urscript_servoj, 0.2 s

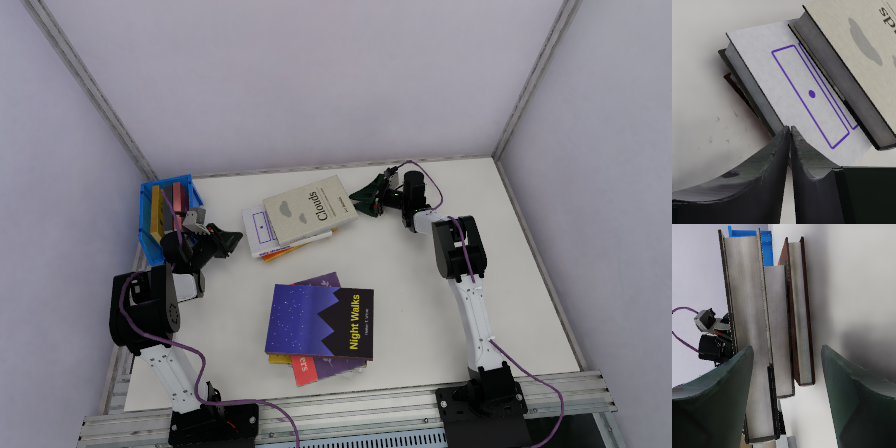R joints 7 157 109 34 -55 75, 584 -74 42, 45 88 -14, -1 -16 -99, 49. L joints 10 115 47 52 41 -19, 470 271 76, 84 -51 -20, -36 -79 49, 0. Camera -101 14 976, 54 -2 -84, -7 -100 -2
servoj([0.1204, 2.7466, 1.9063, 0.5931, -0.9581, 1.3106]) # right
rq_move(111) # right
servoj([0.1818, 2.0012, 0.8221, 0.9087, 0.7204, -0.3376]) # left
rq_move(255) # left

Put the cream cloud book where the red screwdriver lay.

servoj([0.1712, 2.7005, 1.8738, 0.6542, -0.9147, 1.3232]) # right
rq_move(108) # right
servoj([0.1751, 1.9773, 0.8189, 0.8927, 0.7371, -0.3362]) # left
